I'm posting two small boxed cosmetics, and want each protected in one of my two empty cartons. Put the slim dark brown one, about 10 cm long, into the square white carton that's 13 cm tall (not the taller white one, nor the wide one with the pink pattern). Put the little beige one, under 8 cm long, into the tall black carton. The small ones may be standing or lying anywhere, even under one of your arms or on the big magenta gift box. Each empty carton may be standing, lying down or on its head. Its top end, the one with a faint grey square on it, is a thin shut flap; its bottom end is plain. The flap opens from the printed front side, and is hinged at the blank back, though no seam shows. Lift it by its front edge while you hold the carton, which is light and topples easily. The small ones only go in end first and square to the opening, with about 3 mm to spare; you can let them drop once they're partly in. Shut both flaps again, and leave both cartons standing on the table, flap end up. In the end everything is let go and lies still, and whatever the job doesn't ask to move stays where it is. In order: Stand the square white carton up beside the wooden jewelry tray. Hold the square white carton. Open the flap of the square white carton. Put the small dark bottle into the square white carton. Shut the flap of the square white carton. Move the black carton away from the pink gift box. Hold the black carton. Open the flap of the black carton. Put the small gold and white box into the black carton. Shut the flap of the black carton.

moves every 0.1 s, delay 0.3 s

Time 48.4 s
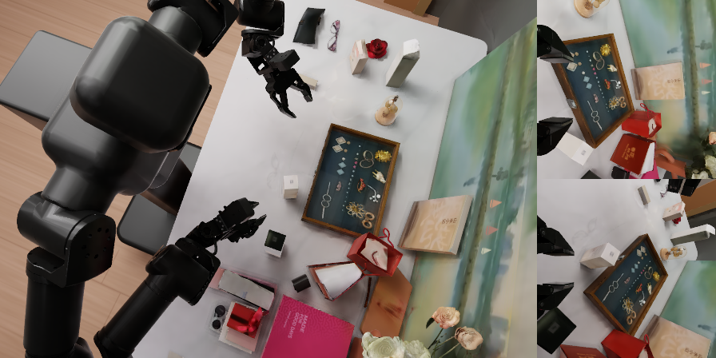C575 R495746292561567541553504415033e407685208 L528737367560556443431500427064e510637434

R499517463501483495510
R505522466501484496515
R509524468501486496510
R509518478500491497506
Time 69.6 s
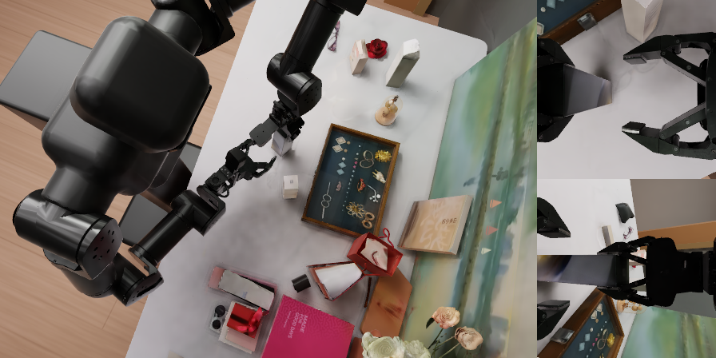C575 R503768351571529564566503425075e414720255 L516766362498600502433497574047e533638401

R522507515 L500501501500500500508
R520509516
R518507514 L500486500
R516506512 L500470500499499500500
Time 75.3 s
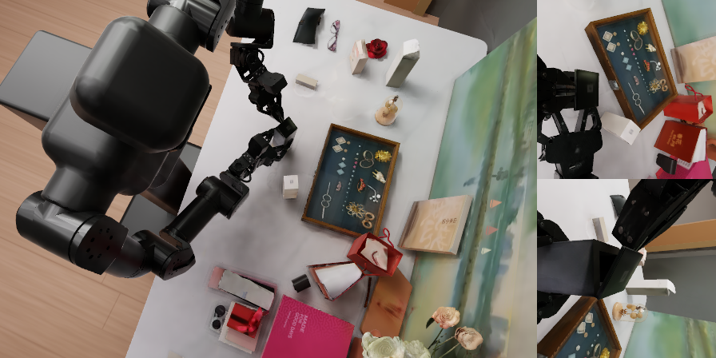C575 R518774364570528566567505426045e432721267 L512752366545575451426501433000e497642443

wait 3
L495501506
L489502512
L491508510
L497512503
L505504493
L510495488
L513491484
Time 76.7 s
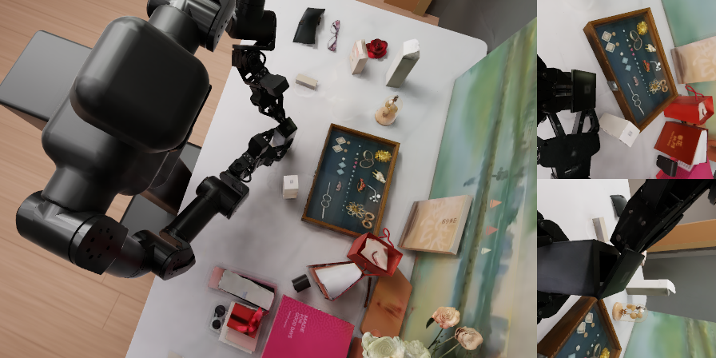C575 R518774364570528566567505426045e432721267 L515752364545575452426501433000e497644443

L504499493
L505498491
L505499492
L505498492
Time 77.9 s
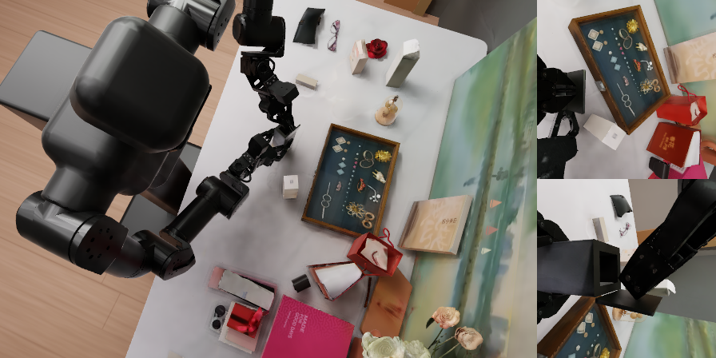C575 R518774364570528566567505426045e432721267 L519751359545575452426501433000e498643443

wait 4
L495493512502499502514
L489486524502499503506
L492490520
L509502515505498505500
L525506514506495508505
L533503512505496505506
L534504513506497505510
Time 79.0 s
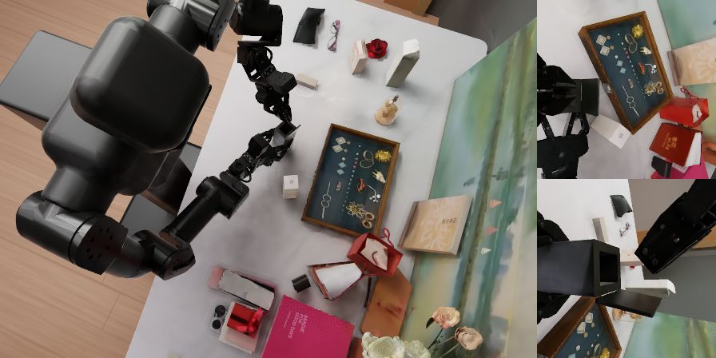C575 R518774364570528566567505426045e432721267 L517749366541580455428498431003e499636442

L536506514507496507508
L538504513506496506505
L536505514506496506508
L535508517507495508507
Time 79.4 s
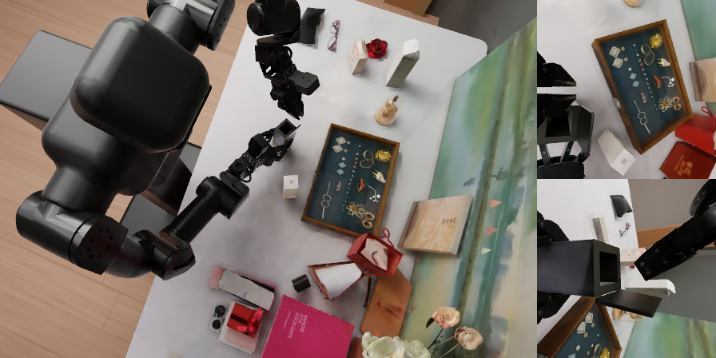C575 R518774364570528566567505426045e432721267 L529752371534588465433496426012e500634441

L531506515505496506505
L528507518505495506508
L522512525507494509508
L519510520505496506505
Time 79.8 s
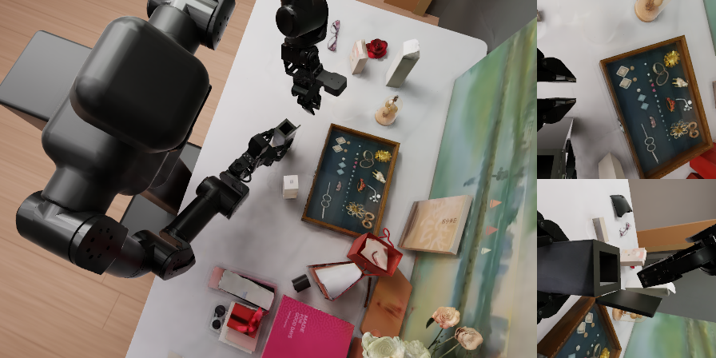C575 R518774364570528566567505426045e432721267 L541755377525593475438496422019e501639441

L515510521505496506508
L510514528506495509507
L511512524505494507505
L509511524505495506508
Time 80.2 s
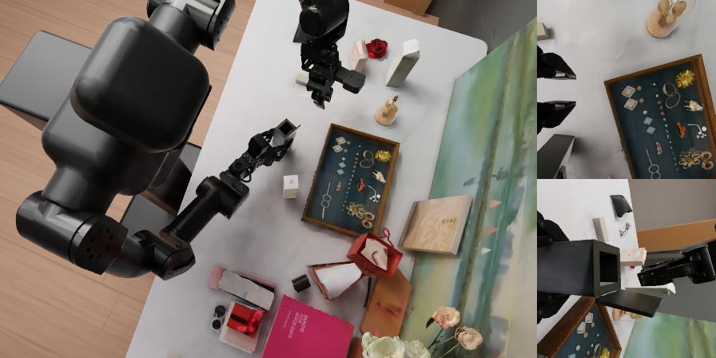C575 R518774364570528566567505426045e432721267 L547760386515598484443496418027e501648441

L505514529505495507507
L503514529505495507505
L501514529505495506508
L499514530505495507507
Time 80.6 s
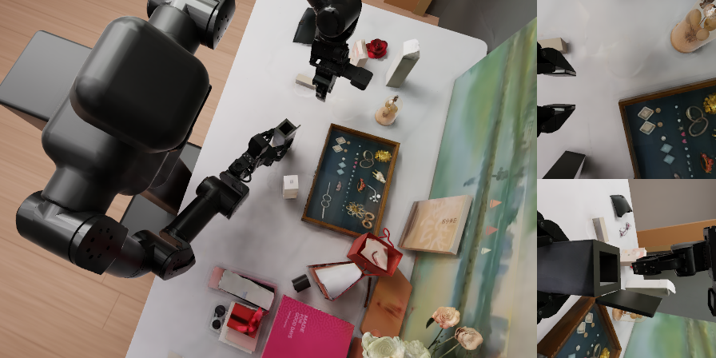C575 R518774364570528566567505426045e432721267 L549766398504600493449496414036e500660441

L497514530505495507505
L500509517503497504500
L499507515502498504507
L499507515502497504507
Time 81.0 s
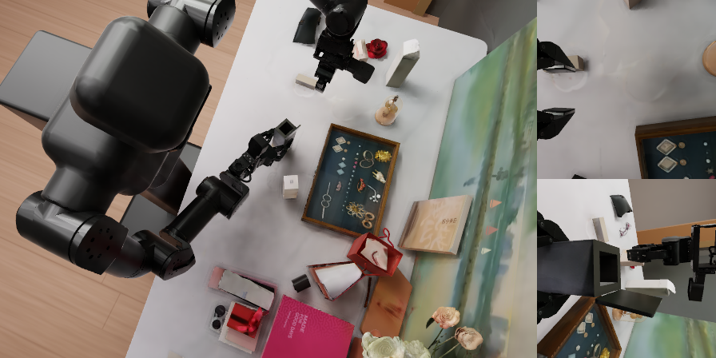C575 R518774364570528566567505426045e432721267 L548772410494600500455498411043e500668439

L499507515503497503505
L499506511502498503500
L499505510502499503500
L499503508
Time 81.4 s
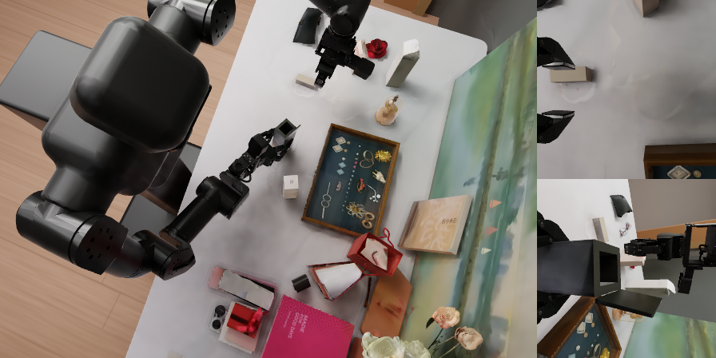C575 R518774364570528566567505426045e432721267 L548775416489599504458499409049e501672436

L499503506501498502500e505497498
L499503508501498502500
L501502510502499501500
L501501509502499501500
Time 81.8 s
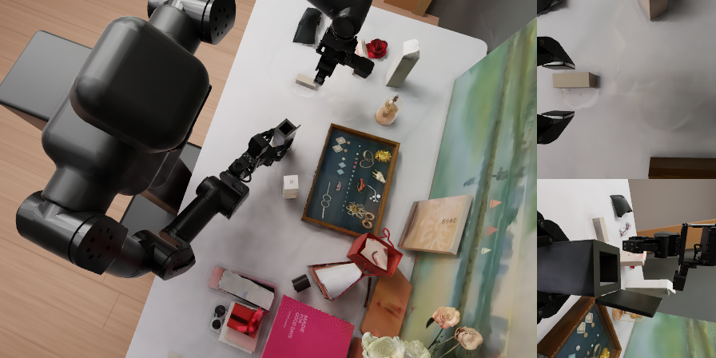C575 R518774364570528566567505426045e432721267 L547777418486599505459498409049e502673435

L500501505
hold
hold
hold
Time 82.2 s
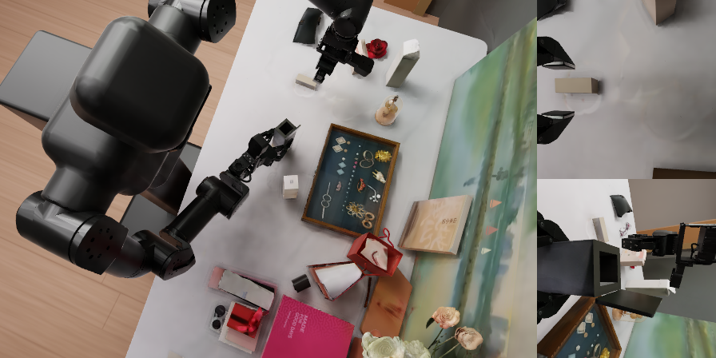C575 R518774364570528566567505426045e432721267 L547778421484599507460500408049e503673434

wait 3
L497514504
L495529507501501501500
L492532506
L493529503
L496528504500501500500
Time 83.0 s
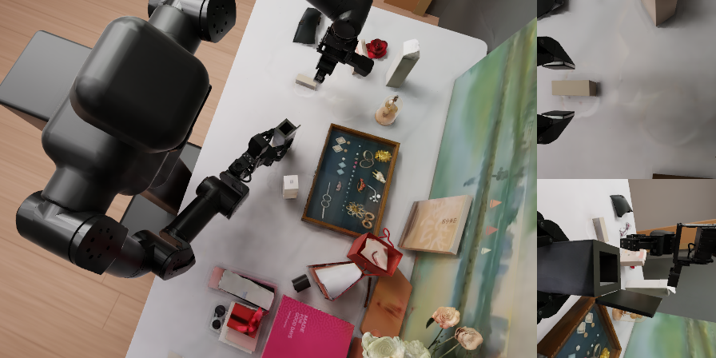C575 R518774364570528566567505426045e432721267 L546783423484598508459501409049e503675433

L494527503
L495525501
L497514501
L499505500500499500494
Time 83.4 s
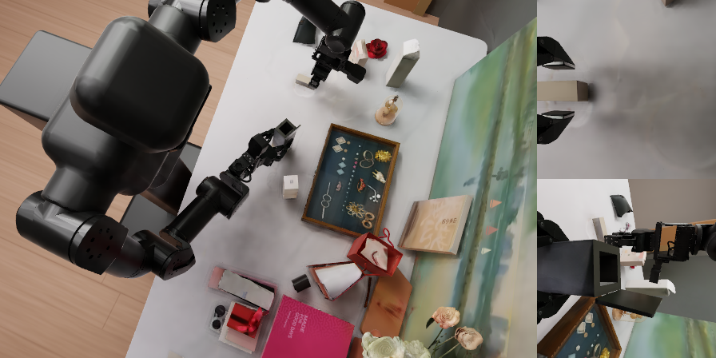C575 R518774364570528566567505426045e432721267 L544795424483598508458500409049e503682430

L501500501500499500494
L501500500500500500488
L501500499500500500488
L500500499500500500488
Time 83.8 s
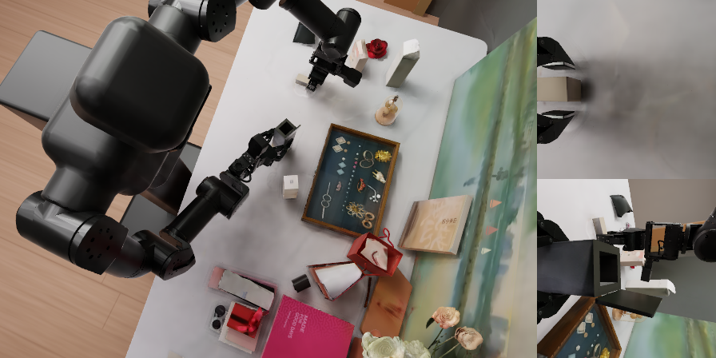C575 R518774364570528566567505426045e432721267 L543798425483598508459500409046e503684428

L500500500500500500488
L501500501500500500488
L501500500500500500488
L500500500500500500488
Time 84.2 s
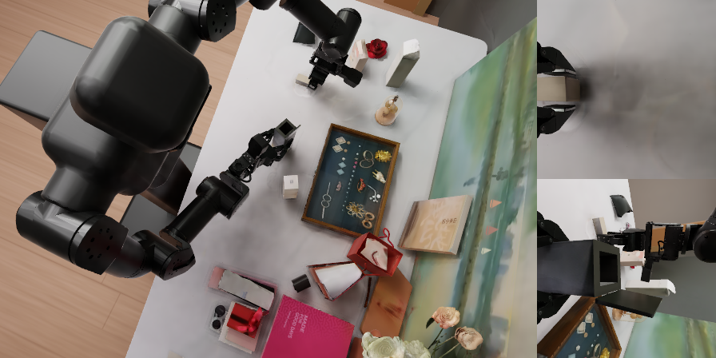C575 R518774364570528566567505426045e432721267 L543798424483598508459500409031e503684428

L500500500500500500488
L500500500500500500489
L500500500500500500494
L500500500500500500494
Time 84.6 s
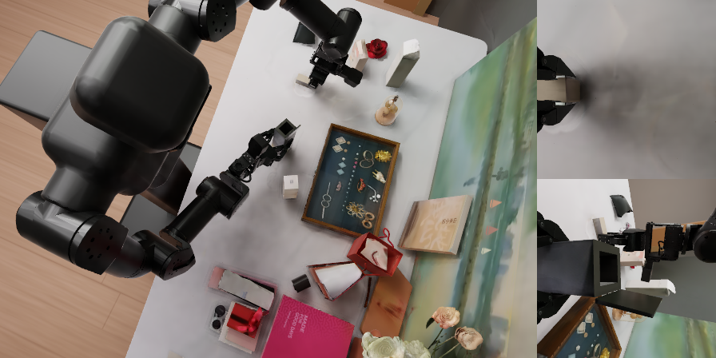C575 R518774364570528566567505426045e432721267 L543798424483598508459500409021e504684428

L500500500500500500494
L500500500500500500504
L500497500
L500494500
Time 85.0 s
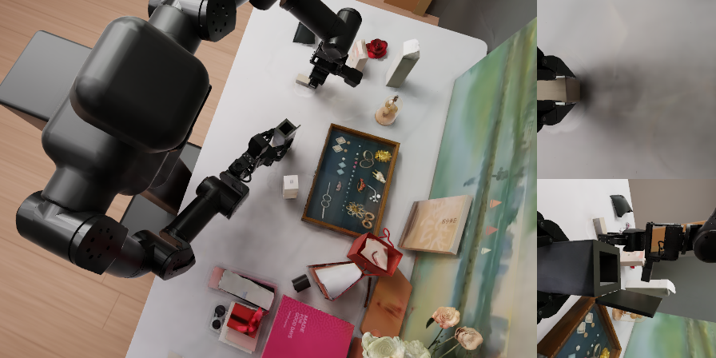C575 R518774364570528566567505426045e432721267 L543798424483598508459500409021e503684428

L500478501
L501464502
L503474503
L502492502
hold
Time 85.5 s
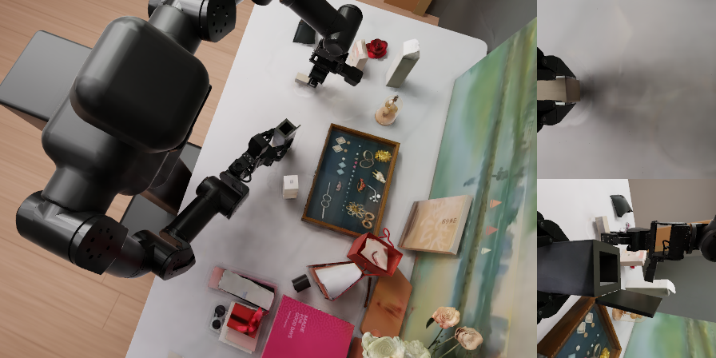C575 R518774364570528566567505426045e432721267 L543789424483598507459500409021e503681431

hold
hold
L495488491495501494500
L492477481490502488500
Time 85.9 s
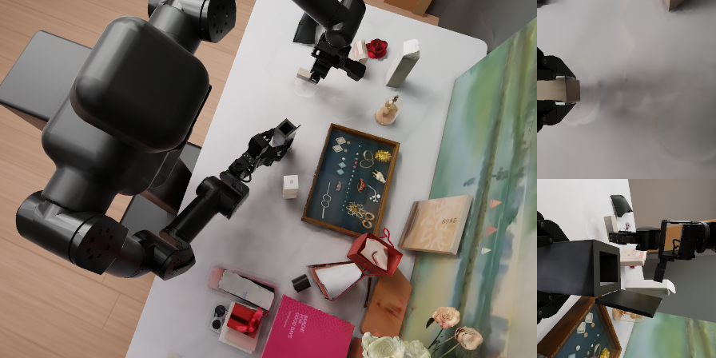C575 R518774364570528566567505426045e432721267 L544788424483598508459500409021e502674435

L489471484490503486500
L484474482490503487500
L481475483491503488500
L478475483490503489500
L479475482489503489500
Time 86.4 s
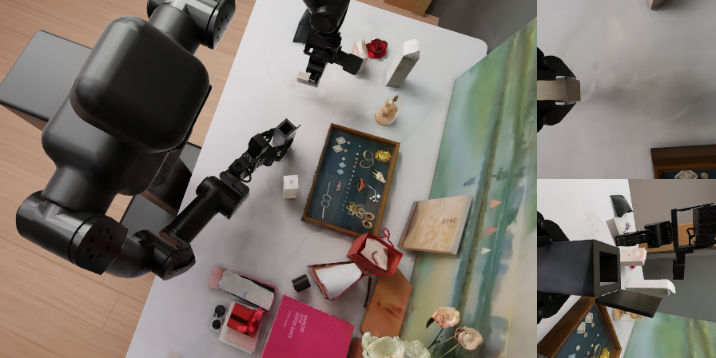C575 R518774364570528566567505426045e432721267 L543778414505599490457493410021e499655441

L482474481489502488500
L485473480489502487500
L486472479489502487500
L486473479489501488500
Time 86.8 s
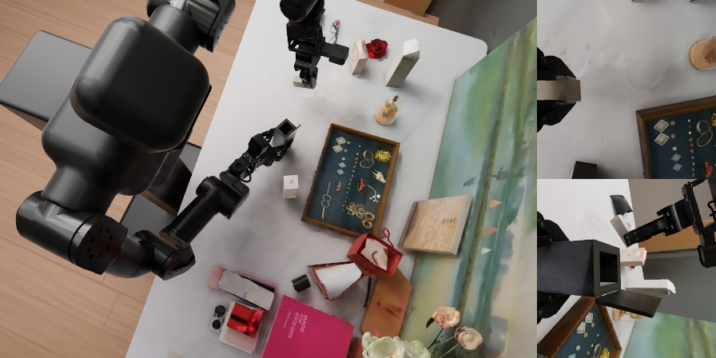C575 R518774364570528566567505426045e432721267 L537767406523594474452488413021e501635440

L487473480489501487500
L487473480488501487500
L488473481488501487500
L489474480488501487500
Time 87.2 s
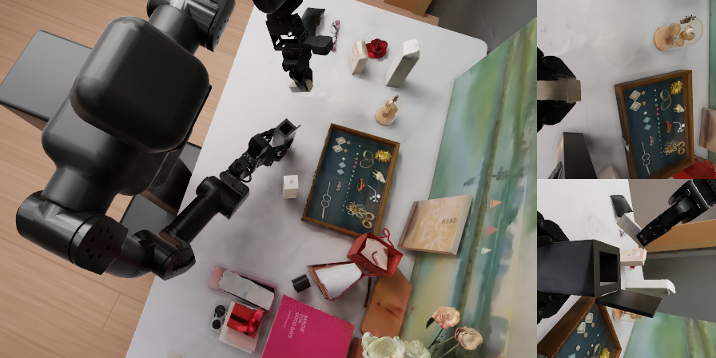C575 R518774364570528566567505426045e432721267 L533755396539582458446484418020e499629440

L488475479488500487500
L489478479489500487500
L489481480489501487500
L491484480488501486500
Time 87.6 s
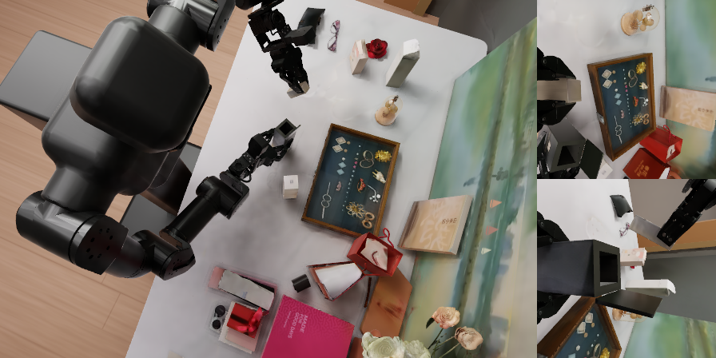C575 R518774364570528566567505426045e432721267 L528743387553563444440481422020e496633442

L491486481488501486500
L491491480488501486500
L492496480488501486500
L493502481489501488500
